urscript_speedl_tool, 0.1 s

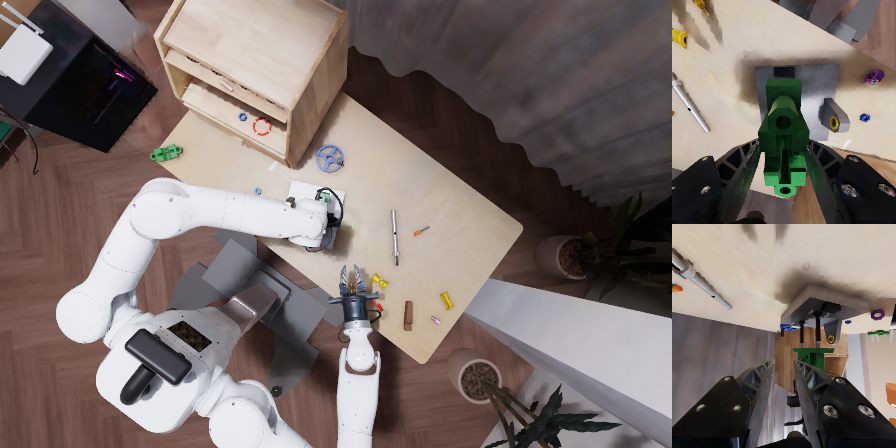R 40 1116 -80, -7 36 93, -100 3 -9, 24. L -58 1106 88, 4 99 16, -97 0 23, 44. Camera 1280, 0 100 5, 100 0 0

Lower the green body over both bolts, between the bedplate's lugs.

speedl(in_tool([0.000, 0.000, 0.000, 0.00, 0.00, 0.00]), a=5) # right
rq_move(184) # right
speedl(in_tool([0.008, 0.003, 0.035, 0.00, 0.00, 0.00]), a=5) # left
rq_move(255) # left
